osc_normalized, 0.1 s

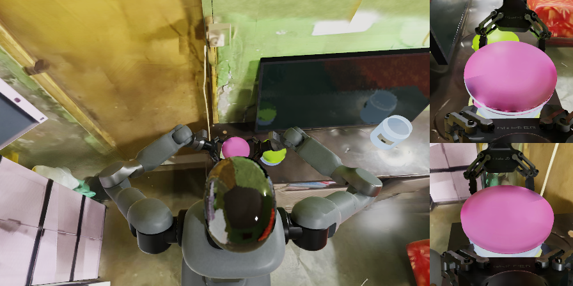R 453 -100 116, 8 76 -65, 100 -9 1, 102. L 456 -19 115, 0 -76 -65, -100 -1 1, 102. Camera -121 40 1343, 46 1 -89, -2 -100 -2

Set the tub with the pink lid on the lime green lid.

[0.013, -0.145, 0.014, 0.000, 0.000, 0.000, -1.00, 0.010, -0.141, 0.014, 0.000, 0.000, 0.000, -1.00]
